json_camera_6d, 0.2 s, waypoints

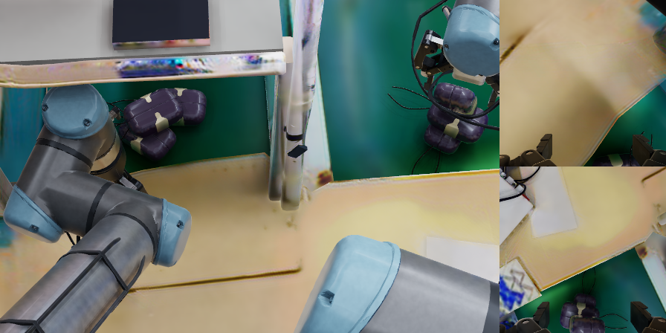R 309 -107 1144, 4 51 86, -94 -29 21, 88. L -217 26 1239, -1 31 95, -77 -61 19, 88. Camera 1257, 0 -45 -90
{"right": {"position": [0.309, -0.107, 1.144], "rotation": [-0.352, 0.813, -0.465, -0.935, -0.286, 0.209], "gripper": 0.088}, "left": {"position": [-0.217, 0.026, 1.239], "rotation": [-0.643, 0.725, -0.246, -0.766, -0.614, 0.193], "gripper": 0.088}}

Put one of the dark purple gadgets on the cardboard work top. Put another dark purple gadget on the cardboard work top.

{"right": {"position": [0.333, -0.145, 1.228], "rotation": [-0.449, 0.707, -0.547, -0.892, -0.317, 0.322], "gripper": 0.088}, "left": {"position": [-0.189, -0.060, 1.308], "rotation": [-0.782, 0.571, -0.251, -0.623, -0.718, 0.310], "gripper": 0.088}}
